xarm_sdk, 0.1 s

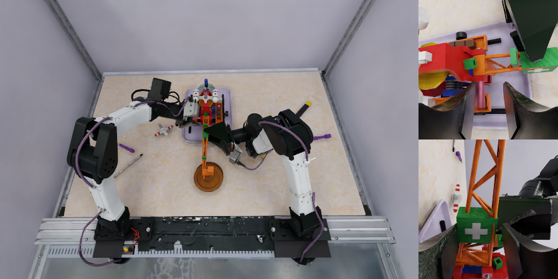R 339 11 84, -26 97 1, -4 -2 100, 55. L 399 49 109, 9 -88 -48, -95 6 -30, 36. Camera -114 -18 855, 49 2 -87, 0 -100 -2
right.set_servo_cartesian([339.4, 11.0, 84.4, 89.3, 2.5, -165.0])
right.set_gripper_position(533)
left.set_servo_cartesian([398.9, 48.7, 108.7, -147.9, -55.9, -121.2])
left.set_gripper_position(348)

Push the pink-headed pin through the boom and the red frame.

right.set_servo_cartesian([338.2, 10.2, 79.0, 89.6, 0.0, -165.0])
right.set_gripper_position(580)
left.set_servo_cartesian([409.7, 61.1, 108.9, -147.3, -54.6, -119.3])
left.set_gripper_position(345)
